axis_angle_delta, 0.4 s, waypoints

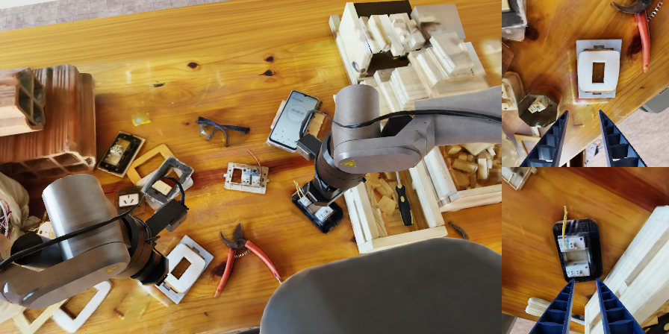R 310 -175 78, -7 -3 -100, 41 -91 0, 27. L 251 220 115, 0 0 -100, -76 -65 0, 39. Camera 139 44 783, 37 -8 -92, -22 -98 0

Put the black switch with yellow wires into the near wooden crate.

right position: 0.5 1.2 -2.4; rotation: 0.11 -0.04 0.99 4.9; gripper: 2.7
left position: 0.0 0.0 0.0; gripper: 4.0
